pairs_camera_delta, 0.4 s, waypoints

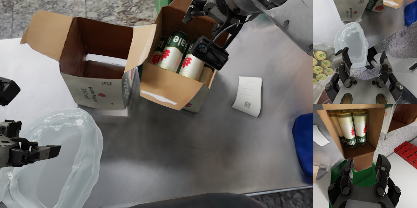R 99 -184 699, -35 8 93, -85 -45 -28, 66. L -226 74 588, 41 -1 91, 89 22 -40, 87. Camera 912, 0 -35 -94

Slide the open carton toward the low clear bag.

R: position x=-25 y=+1 z=+30 rotation rx=-1.7 ry=+12.3 rz=-4.3 grip=-1 | L: position x=+2 y=+2 z=+4 rotation rx=-1.3 ry=+2.8 rz=+1.5 grip=-1
